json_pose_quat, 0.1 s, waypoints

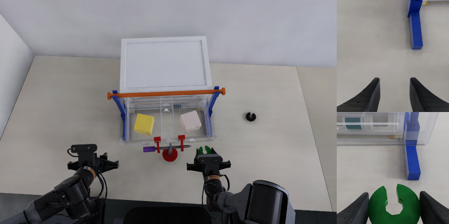R 231 -143 77, 86 9 -50, 11 -99 1, 53. L 174 249 157, 60 3 -80, 7 -100 2, 31. Camera 10 -6 937, 41 2 -91, 5 -100 0
{"right": {"position": [0.231, -0.143, 0.077], "rotation": [0.023, -0.865, -0.048, -0.500], "gripper": 0.053}, "left": {"position": [0.174, 0.249, 0.157], "rotation": [0.004, -0.948, -0.035, -0.315], "gripper": 0.031}}

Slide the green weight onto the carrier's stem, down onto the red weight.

{"right": {"position": [0.208, -0.094, 0.097], "rotation": [0.048, -0.858, -0.076, -0.506], "gripper": 0.012}, "left": {"position": [0.173, 0.250, 0.157], "rotation": [0.004, -0.948, -0.035, -0.316], "gripper": 0.032}}
